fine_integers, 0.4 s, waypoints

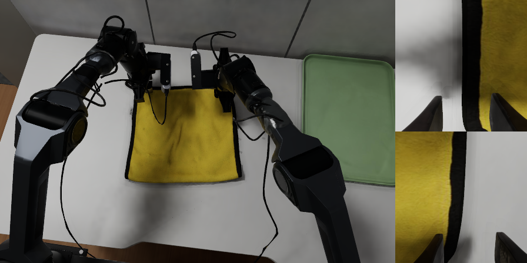R 522 -12 39, 38 15 -91, 90 17 40, 38. L 498 187 32, 7 -13 -99, -99 -16 -5, 36. Camera 68 -9 867, 34 4 -94, 13 -99 0
52161,-1242,3873,18261,22332,5396,3757,49753,18667,3217,23458,-19997,2164,3574

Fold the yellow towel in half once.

52191,-1153,2215,18349,22361,5419,3614,49714,18822,1515,23508,-19922,2135,3596
